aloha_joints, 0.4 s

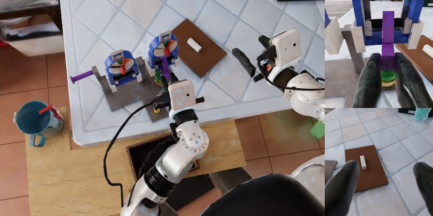R joints 9 -114 42 -38 91 -50 -26, 265 -270 164, 93 -8 -35, -9 -100 -1, 59. L joints -42 7 -55 -9 -39 29 62, 316 -85 121, 94 -26 -23, -27 -96 -3, 12. Camera 141 43 680, 21 -13 -97, -54 -84 0
[-0.738, 0.129, -0.961, -0.165, -0.676, 0.502, 1.083, 0.15, 0.152, -1.989, 0.730, -0.663, 1.584, -0.881, -0.460, 0.71]

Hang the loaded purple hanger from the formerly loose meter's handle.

[-0.735, 0.140, -0.963, -0.164, -0.678, 0.503, 1.075, 0.00, 0.152, -1.989, 0.730, -0.663, 1.584, -0.881, -0.460, 0.73]
